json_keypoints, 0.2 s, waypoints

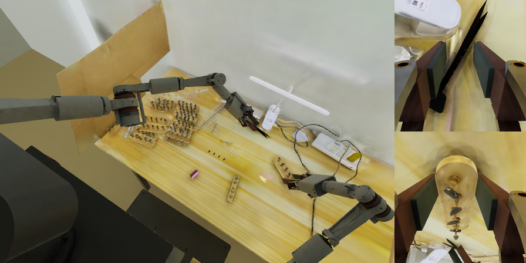R 521 -344 19, 28 37 -89, -81 59 -1, 36. L 691 -120 18, 13 -72 -68, -99 -14 -4, 28. Camera 78 -165 853, 45 27 -85, 51 -86 0
{"right": {"points": [487.5, -388.7, 125.5, 543.9, -360.9, 19.5, 498.4, -327.5, 19.1]}, "left": {"points": [675.5, -32.8, 99.8, 667.7, -123.0, 17.5, 715.0, -116.1, 19.4]}}

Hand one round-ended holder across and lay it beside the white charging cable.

{"right": {"points": [488.4, -389.0, 123.7, 529.3, -350.1, 17.3, 513.2, -338.3, 17.3]}, "left": {"points": [675.6, -32.7, 96.9, 667.4, -123.0, 14.7, 715.3, -116.1, 16.6]}}
